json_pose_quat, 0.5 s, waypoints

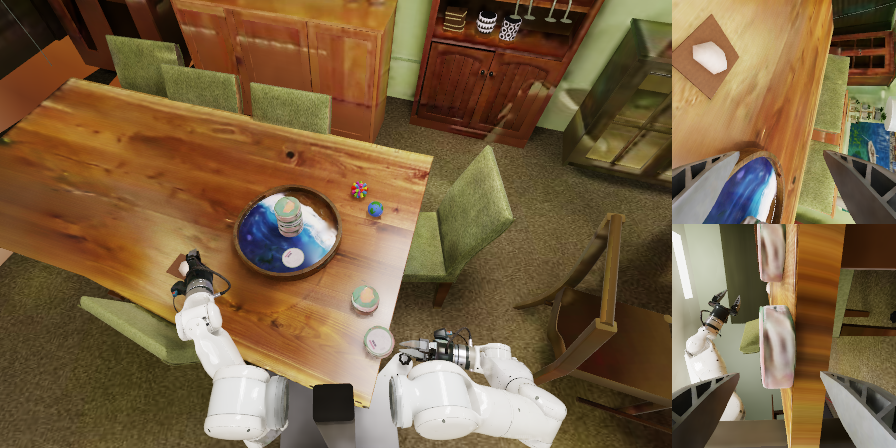R 220 -208 19, 19 98 -10, -3 -10 -99, 66. L 464 451 197, 85 31 -43, 40 15 90, 68. Camera -117 -8 1259, 56 1 -83, -1 -100 -2
{"right": {"position": [0.220, -0.208, 0.019], "rotation": [0.666, -0.739, 0.075, -0.064], "gripper": 0.066}, "left": {"position": [0.464, 0.451, 0.197], "rotation": [0.306, 0.484, 0.694, 0.437], "gripper": 0.068}}

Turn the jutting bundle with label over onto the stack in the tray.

{"right": {"position": [0.231, -0.171, 0.019], "gripper": 0.054}, "left": {"rotation": [0.305, 0.483, 0.694, 0.437], "gripper": 0.069}}
